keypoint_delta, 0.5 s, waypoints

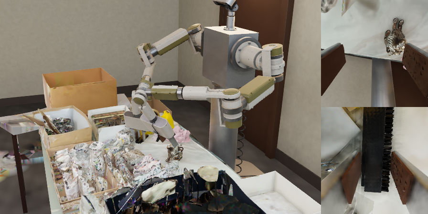R -112 871 1881, 7 94 32, 94 5 -35, 35. L 39 732 1542, 42 82 39, -68 0 73, 72. Camera 890, 0 34 94, 100 0 0

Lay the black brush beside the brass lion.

R517476487545501489477498509 L500500500503500497497500503
